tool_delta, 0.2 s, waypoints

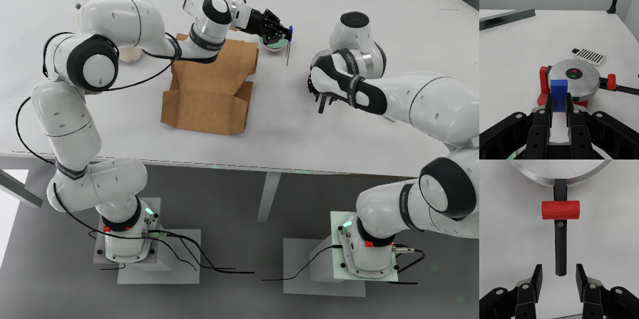R 287 1002 665, 0 100 0, 96 0 -29, 42. L 166 919 864, 91 42 1, 1 1 -100, 18. Camera 1129, 1 91 41, 100 -1 0

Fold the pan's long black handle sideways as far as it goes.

R498501507500500500499 L500500500500500500482
